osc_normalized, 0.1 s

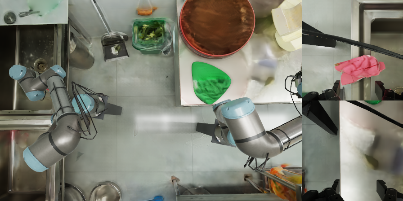R 328 -706 224, 0 0 -100, 98 21 0, 70. L 88 735 104, -1 0 -100, -21 98 0, 65. Camera 6 3 1378, 8 5 -100, 20 -98 -4

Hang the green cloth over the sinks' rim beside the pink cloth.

[0.000, 0.000, 0.000, 0.000, 0.000, 0.000, -0.60, 0.015, 0.006, 0.024, 0.000, 0.000, 0.000, -0.48]
